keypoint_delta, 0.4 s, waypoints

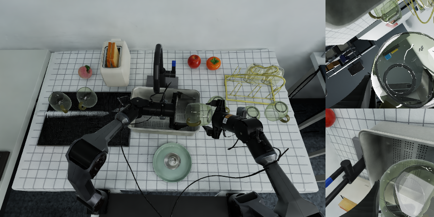R 164 711 299, -34 78 52, -13 51 -85, 83. L 96 717 320, 97 25 2, 12 -54 83, 99. Camera 937, -2 91 42, 100 2 0

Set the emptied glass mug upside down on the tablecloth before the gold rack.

R599494482488525458550492537 L391477421493527520457579563
